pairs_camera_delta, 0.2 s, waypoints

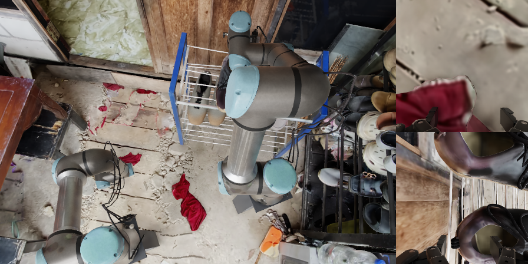R 162 -346 1263, 5 11 99, -13 99 -10, 63. L -549 255 1875, 9 30 95, -89 44 -5, 87. Camera 1146, 0 -35 -94

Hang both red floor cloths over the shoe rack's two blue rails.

R: position x=-3 y=-5 z=-43 rotation rx=+0.1 ry=+0.0 rz=+0.1 grip=-1 | L: position x=+1 y=+5 z=+9 rotation rx=-0.1 ry=+0.0 rz=-0.1
